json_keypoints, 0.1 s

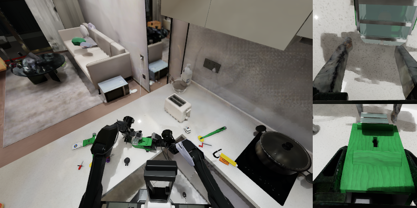R 425 98 62, 14 95 -27, 99 -14 0, 66. L 454 215 53, 18 -13 -97, -97 14 -20, 60. Camera -50 2 966, 70 3 -72, 4 -100 0
{"right": {"points": [408.1, -16.2, 94.3, 382.1, 104.3, 61.8, 467.2, 92.1, 62.2]}, "left": {"points": [431.6, 229.6, 170.4, 414.7, 220.0, 45.4, 492.5, 209.0, 61.4]}}

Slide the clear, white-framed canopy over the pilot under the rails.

{"right": {"points": [407.9, -16.1, 94.4, 388.7, 103.4, 61.9, 460.6, 93.0, 62.2]}, "left": {"points": [429.4, 234.6, 170.8, 408.8, 224.4, 46.2, 488.4, 212.6, 60.8]}}
